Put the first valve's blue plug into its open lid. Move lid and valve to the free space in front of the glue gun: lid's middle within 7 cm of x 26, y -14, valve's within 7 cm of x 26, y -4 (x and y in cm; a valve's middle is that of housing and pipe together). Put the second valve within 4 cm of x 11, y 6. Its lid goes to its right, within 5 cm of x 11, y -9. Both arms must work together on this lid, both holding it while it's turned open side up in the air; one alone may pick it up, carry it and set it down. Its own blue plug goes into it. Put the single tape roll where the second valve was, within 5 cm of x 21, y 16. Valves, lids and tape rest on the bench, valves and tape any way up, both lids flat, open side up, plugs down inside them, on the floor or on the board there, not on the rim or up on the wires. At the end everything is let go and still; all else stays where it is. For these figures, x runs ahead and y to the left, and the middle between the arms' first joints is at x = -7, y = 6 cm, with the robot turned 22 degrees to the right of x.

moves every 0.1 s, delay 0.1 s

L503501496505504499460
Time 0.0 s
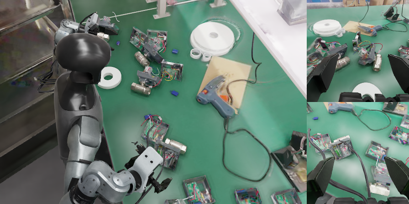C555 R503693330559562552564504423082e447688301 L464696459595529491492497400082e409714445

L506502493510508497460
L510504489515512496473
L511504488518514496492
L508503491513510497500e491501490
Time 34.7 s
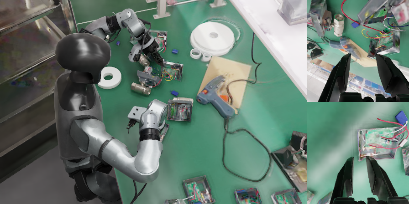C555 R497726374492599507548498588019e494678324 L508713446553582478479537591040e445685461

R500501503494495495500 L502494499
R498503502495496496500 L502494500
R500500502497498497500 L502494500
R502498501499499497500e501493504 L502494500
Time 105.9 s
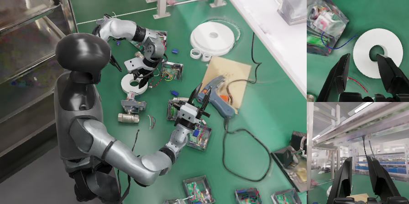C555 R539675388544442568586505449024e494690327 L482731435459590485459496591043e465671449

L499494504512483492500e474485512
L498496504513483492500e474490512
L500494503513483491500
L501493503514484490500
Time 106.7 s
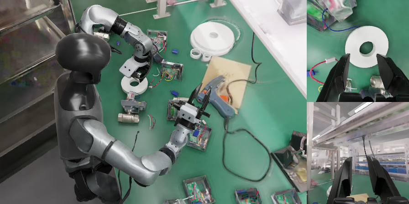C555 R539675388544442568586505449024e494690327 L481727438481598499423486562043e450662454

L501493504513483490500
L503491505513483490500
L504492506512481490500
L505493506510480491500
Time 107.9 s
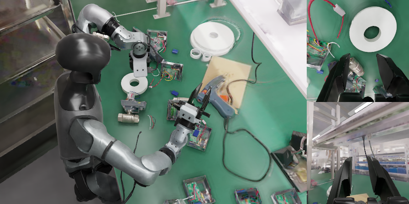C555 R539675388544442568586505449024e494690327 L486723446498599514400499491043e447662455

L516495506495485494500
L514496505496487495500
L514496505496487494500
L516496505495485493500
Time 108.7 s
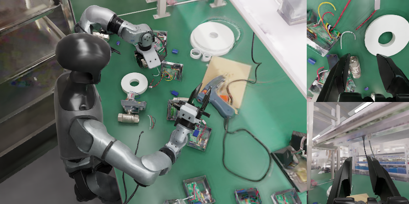C555 R539675388544442568586505449024e494690327 L493722451504600504410505457043e449663456

L515495505495487494500
L516495505495485493500
L514495504496487494500
L515494504495487494500
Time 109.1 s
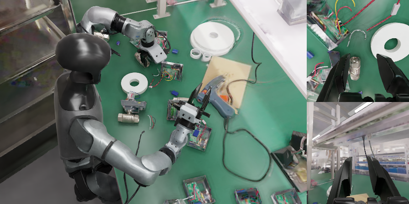C555 R539675388544442568586505449024e494690327 L497721453509600500420507441043e451664456

L515495505495485494500
L514495504495487495500
L514495504496488495500
L514494505496488494500e505507501
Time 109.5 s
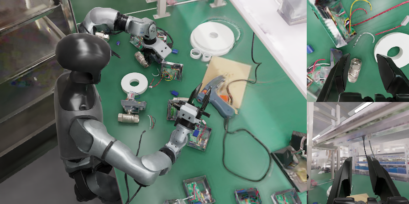C555 R539675388544442568586505449024e494690327 L500721455513599496431506428043e452665455

L514495504496487494500e505507501
L511493503497491494500
L512492504497492494500
L511494502497493495500
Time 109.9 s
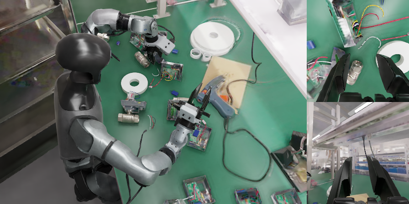C555 R539675388544442568586505449024e494690327 L503721457518598494442506419043e454667456

L511495503497491496500
L511495502497491496500
L509496502497493496500
L508496502498494496500
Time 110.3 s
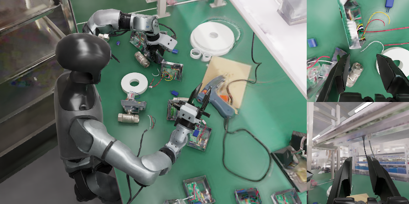C555 R539675388544442568586505449024e494690327 L505721459521597493451505413043e455668455

L508495501498494496500
L508495501498494497500
L508496500498495497500
L508496500498496497500
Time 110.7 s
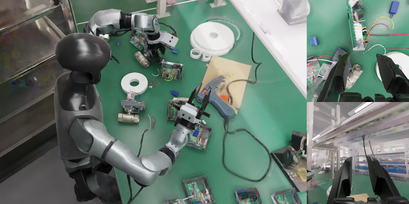C555 R539675388544442568586505449024e494690327 L507720460524597493458504409043e456668455

L507496501498495497500
L507496501498495497500
L507496501498495497500
L507496500498496497500
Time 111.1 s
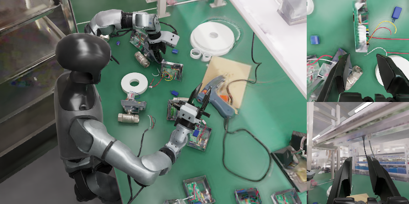C555 R539675388544442568586505449024e494690327 L508720461526596492464503407043e457669455

L507496500498496497500
L507496501498496497500
L507496501498495497500
L507496501499496497500
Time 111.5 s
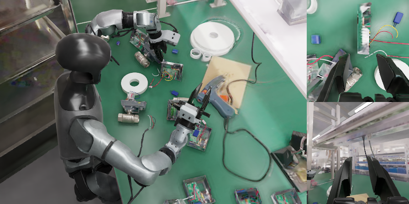C555 R539675388544442568586505449024e494690327 L510720461528596492469501405043e457669454

L505496499499498497500
L504496499
L504496497
L503497498
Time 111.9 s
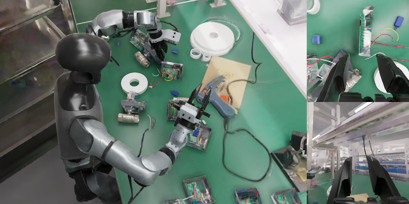C555 R539675388544442568586505449024e494690327 L511720462530595492472501404043e458670454

L503497498
L503497498
L503497498
L503497498
L502497499
L501498499
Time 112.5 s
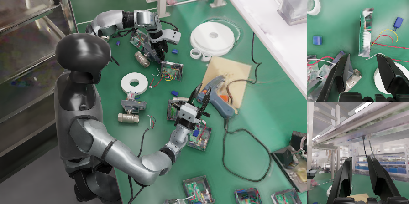C555 R539675388544442568586505449024e494690327 L511720461531595492472501404043e458670454

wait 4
L502503499
L504507498
L505510497
L504510497500501500500
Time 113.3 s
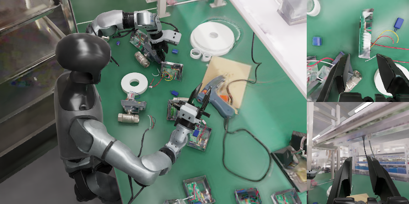C555 R539675388544442568586505449024e494690327 L512721461531595492471501404043e458670454

L504509497
L503506498
L503506498
L503506499
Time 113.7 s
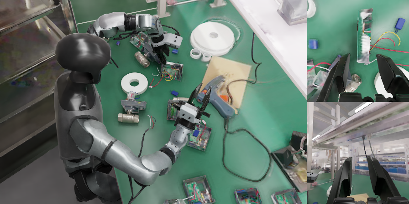C555 R539675388544442568586505449024e494690327 L513724460531595492470501405043e459672454

L503507499
L503506499
L503506499
L503505500
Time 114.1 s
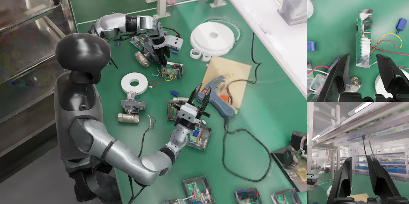C555 R539675388544442568586505449024e494690327 L513726459531595492470501405043e460673454

L502504500
L502504500
L502505499
L502505500
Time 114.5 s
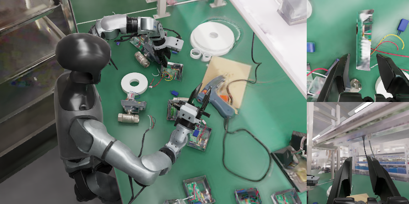C555 R539675388544442568586505449024e494690327 L514727459531595492470502405043e460673454

L502504500
L502504500
L502505499
L502505499
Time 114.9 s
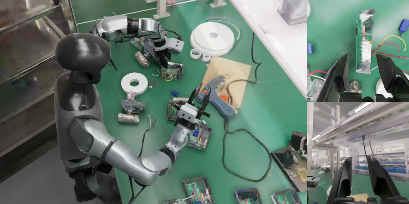C555 R539675388544442568586505449024e494690327 L515729459531595492470502405043e461674454

L502504500
L502504500
L501503500500500500460
L501501500500500500460
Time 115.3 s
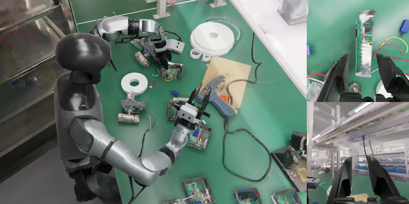C555 R539675388544442568586505449024e494690327 L515730459531595492470501405043e461675454

L500500500500500500473
L500501500500500500480
L500501501500500500480
L500500500499500500480
hold
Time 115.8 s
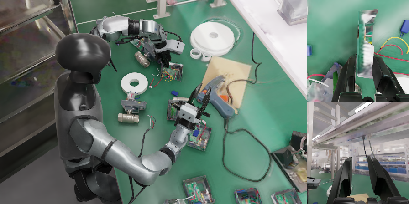C555 R539675388544442568586505449024e494690327 L515730459531595492469502405021e462675454

hold
L500501502
L500501502
hold
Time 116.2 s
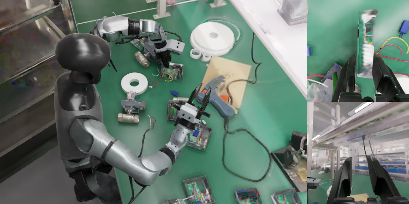C555 R539675388544442568586505449024e494690327 L515730459531595491469501405021e462675454

hold
hold
L501496505
L502492508
L504488513
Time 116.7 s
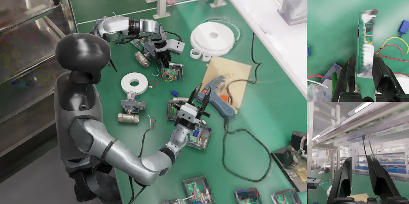C555 R539675388544442568586505449024e494690327 L515730459531595490470499405021e462675453

L503489512
L502487507
L501485504
L501482502
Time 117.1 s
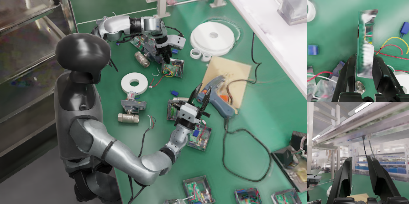C555 R539675388544442568586505449024e494690327 L516726462531594490470499405021e463674452

L500482503
L499482503
L499482503
L499482503
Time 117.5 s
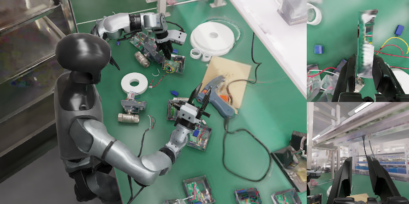C555 R539675388544442568586505449024e494690327 L517720462531594489469499405021e463671451

L500485503
L500486500501499498490
L501485498500500496490
L502483494498501495490
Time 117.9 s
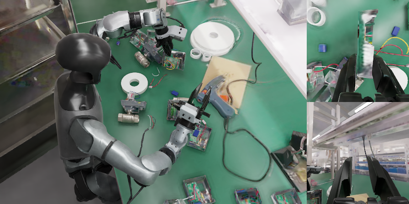C555 R539675388544442568586505449024e494690327 L517715462532594490470500405021e463668450

L504482492497501494490
L504482491497501494490
L503483491497501494490
L503487493498501496490
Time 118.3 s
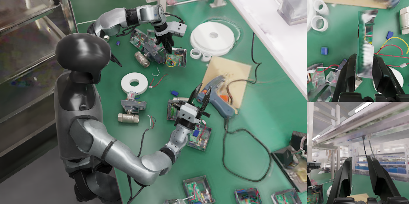C555 R539675388544442568586505449024e494690327 L518710460537592488469500405021e461667451

L504489490496501494490
L505490487495501491490
L507489482494502488490
L506492483494502490490
